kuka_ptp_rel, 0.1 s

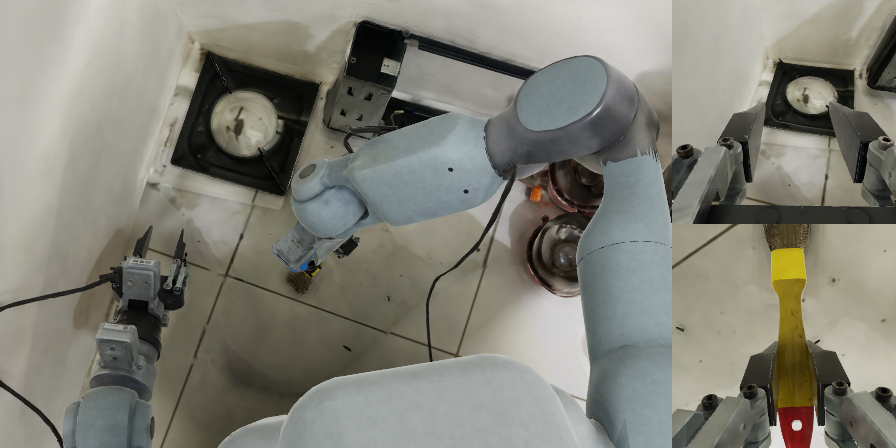R joints 10 82 -97 83 22 -36 -36, 336 14 103, -1 0 -100, 81 59 0, 18. L joints 111 -66 -38 -125 -18 16 7, 348 239 292, 84 -22 -50, -25 -97 0, 42. Camera 106 40 1459, 19 -3 -98, -15 -99 0

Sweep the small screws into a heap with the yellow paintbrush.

R: PTP_REL {A1 0.41, A2 -1.02, A3 -0.39, A4 -0.29, A5 -0.36, A6 1.36, A7 -0.16}
R: GRIP(0.0)
L: GRIP(42.4)
